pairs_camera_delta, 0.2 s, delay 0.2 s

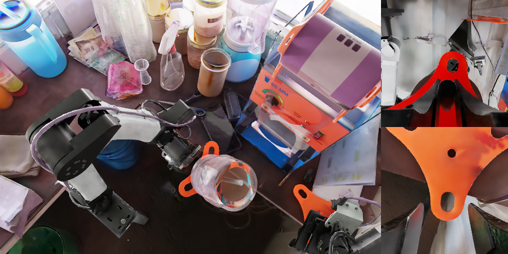R 321 284 713, 19 -16 97, 94 33 -12, 59. L 47 136 724, 67 72 16, 66 -68 32, 17. Camera 798, 0 -38 -92

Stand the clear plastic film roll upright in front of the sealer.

R: position x=-26 y=-22 z=-56 rotation rx=+6.3 ry=-2.4 rz=-0.9 grip=+1 | L: position x=+0 y=+1 z=+0 rotation rx=-2.0 ry=+2.0 rz=-0.7 grip=-17
